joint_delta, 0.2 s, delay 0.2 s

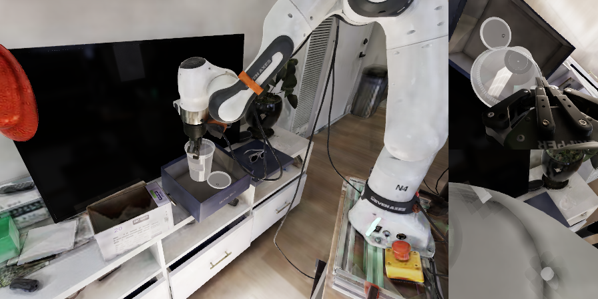R joints -15 21 29 -119 -33 140 16, 591 113 260, 12 -14 -98, -35 92 -17, 3. Camera 156 681 736, 41 -74 -53, -86 -50 3

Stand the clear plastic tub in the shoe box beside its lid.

R561622425549395571597497
